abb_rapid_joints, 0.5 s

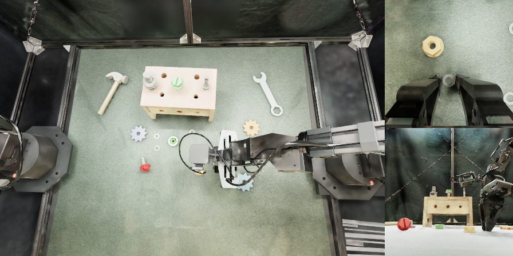R joints 0 9 38 0 25 2, -5 -89 12, -3 32 -95, 100 0 -4, 18. L joints -7 -50 34 3 96 -5, 0 335 260, -1 -20 -98, 100 -1 -1, 49. Camera -58 -45 645, 25 5 -97, 2 -100 -5
T_ROB_R: MoveAbsJ [-0.4,9.1,38.3,-0.1,24.5,2.0], vmax, fine, tool0;
T_ROB_R: g_MoveTo 17.9;
T_ROB_L: MoveAbsJ [-7.4,-49.7,33.7,3.4,96.0,-4.7], vmax, fine, tool0;
T_ROB_L: g_MoveTo 48.7;

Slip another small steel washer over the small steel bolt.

T_ROB_R: MoveAbsJ [-7.6,0.1,27.4,0.9,47.3,22.5], vmax, fine, tool0;
T_ROB_R: g_MoveTo 3.0;
T_ROB_L: g_MoveTo 49.4;
